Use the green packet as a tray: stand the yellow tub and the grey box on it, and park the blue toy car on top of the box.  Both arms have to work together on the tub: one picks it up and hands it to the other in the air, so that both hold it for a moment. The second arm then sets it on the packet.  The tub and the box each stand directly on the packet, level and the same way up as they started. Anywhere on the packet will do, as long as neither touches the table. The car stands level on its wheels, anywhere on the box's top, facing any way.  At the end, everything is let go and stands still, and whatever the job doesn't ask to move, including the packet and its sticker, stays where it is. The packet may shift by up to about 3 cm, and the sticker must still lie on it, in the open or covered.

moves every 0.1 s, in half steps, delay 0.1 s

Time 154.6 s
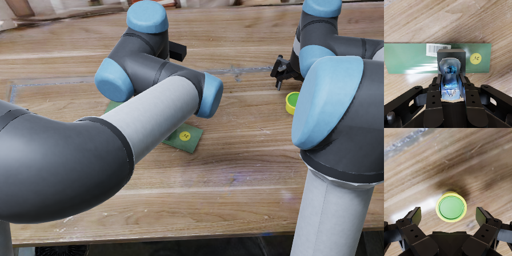C556 R570737436500600500592500461085 L484727415500600499592500460025

L506504502
L506504502
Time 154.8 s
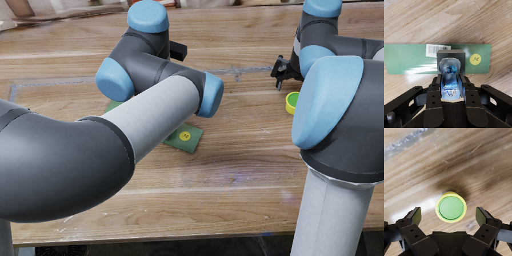C556 R570737436500600500592500461085 L484727415500600499592500460025

L504502502
hold
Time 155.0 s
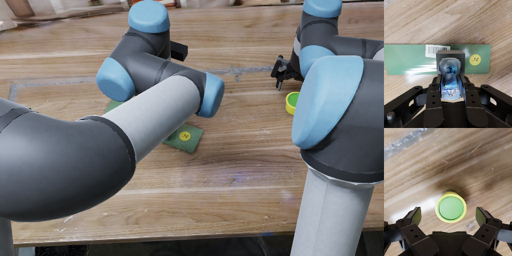C556 R570738436500600500592500461085 L484727415500600499592500460025

hold
hold
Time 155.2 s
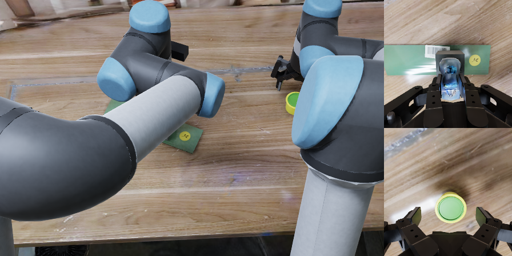C556 R570738436500600500592500461085 L484727415500600499592500460025

hold
R502512496502500500491 L503512508
R503524492502500500491 L507524519500502500490
R503534492500500500491 L509532519
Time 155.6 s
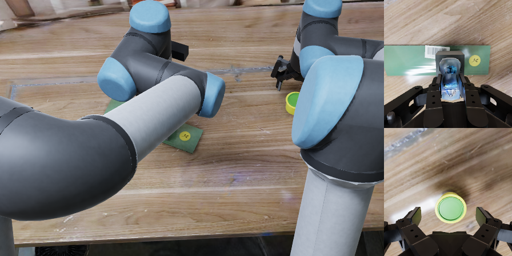C556 R571738436500600500592500461085 L485728416500600499592500460025

R503538492 L507536517
R500532494500500500495 L503528510
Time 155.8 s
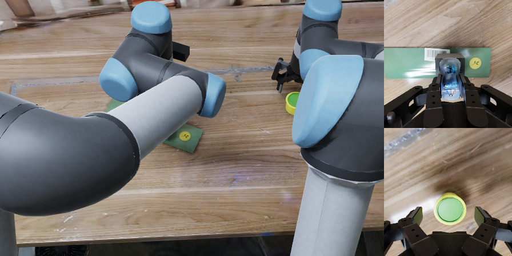C556 R571740435500600500592500461078 L485730417500600499592500460025

R500522496 L502520506
R500514496 L500510502
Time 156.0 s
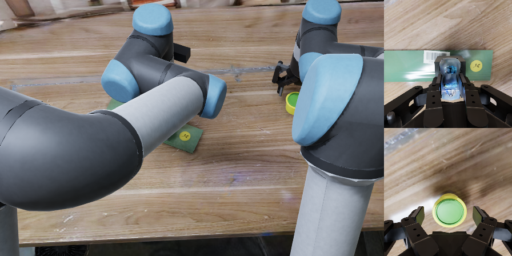C556 R571742435500600500592500461076 L485732418500600499592500460025

R500508496 L500506502
R498506496
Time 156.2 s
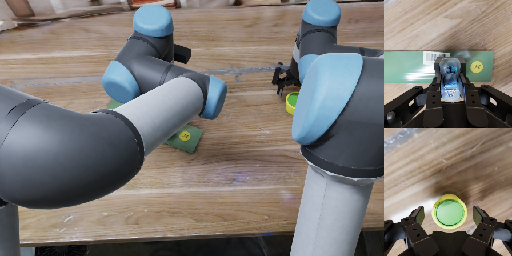C556 R571742435500600501592500461076 L486732418500600499592500460025

R498504496
R498502498
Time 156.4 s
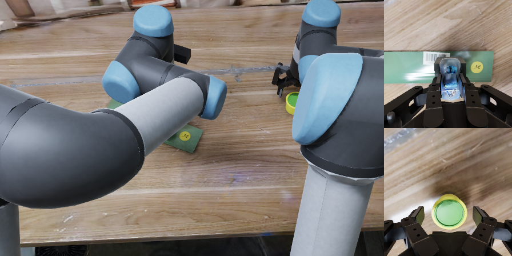C556 R571743435500600501592500461076 L486733418500600499592500460025

R498502498
hold
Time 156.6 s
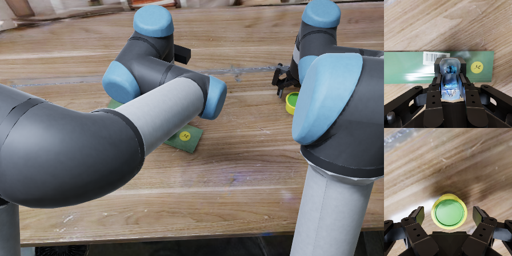C556 R571743435500600501592500461076 L486733418500600499591500460025

hold
R500498500500500500460 L500498500500500500540
R500498500500500500460 L500498500500500500540
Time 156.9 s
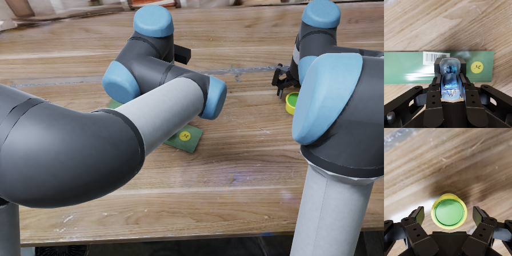C556 R571743435500600500592500461076 L486733418500600499591500459025

R500498500500500500460 L500498500500500500540
L500498498500500500540
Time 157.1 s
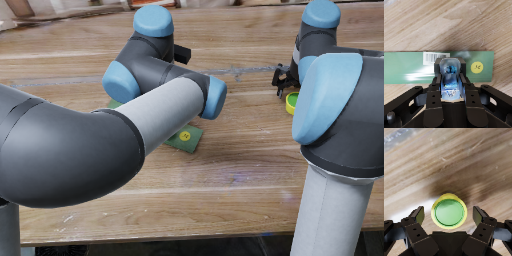C556 R571743435500600500592500461072 L486733418500600499591500459030

R500498500500500500460 L500476498500500500540
R500498500500500500460 L500452498500500500535
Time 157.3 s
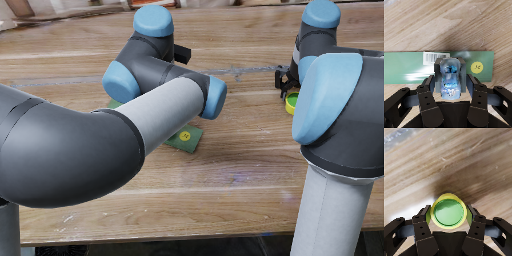C556 R571743435500600500592500461054 L486733418500600499591500459057

R500482500500500500460 L506422502503514490521
R500466500500500500460 L511398507508526481520
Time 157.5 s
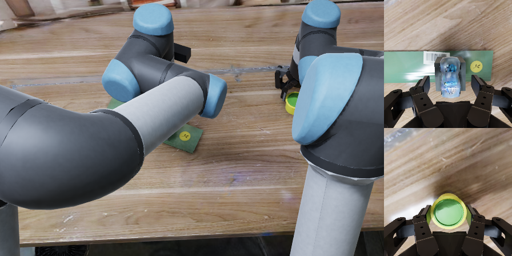C556 R571743435500600500592500461053 L486731418500600499591500459070

R498432500500500500460 L523404514513548465510
R498402502 L529416518520564453500
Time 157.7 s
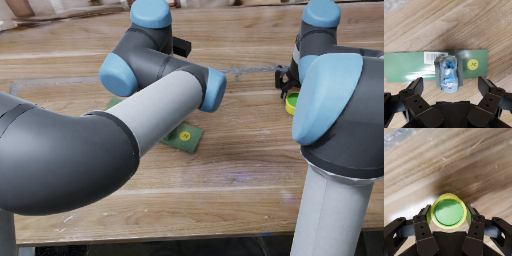C556 R571742434500600500592500461053 L486725418503600500589497455085

R470386494504500504490 L534432523522576444500
R443380488505500510490 L538444525527584438500
